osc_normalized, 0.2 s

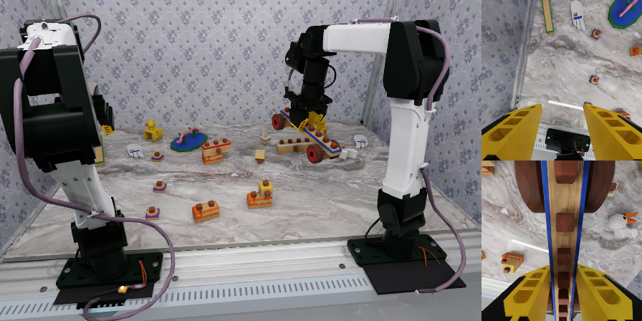R 325 -173 172, 14 3 -99, 33 -95 2, 31. L 234 377 214, 37 7 -93, 20 -98 0, 58. Camera -441 78 510, 86 -8 -50, -9 -100 0

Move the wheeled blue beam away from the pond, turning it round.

[-0.022, -0.108, -0.248, -0.095, 0.100, 0.375, 1.00, 0.000, 0.000, 0.000, 0.000, 0.000, 0.000, -0.24]
